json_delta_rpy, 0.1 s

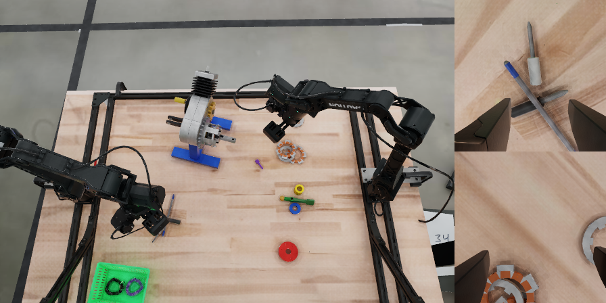R 220 -174 75, 17 17 -97, 71 -71 0, 71. L -86 231 71, -22 -23 -95, 64 70 -32, 39. Camera -276 -16 1053, 38 2 -92, 0 -100 -3

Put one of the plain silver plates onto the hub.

{"right": {"position": {"x": 14.7, "y": -16.2, "z": -4.0}, "rotation": {"roll": -2.6, "pitch": 2.5, "yaw": -1.5}, "grip": 0.87}}
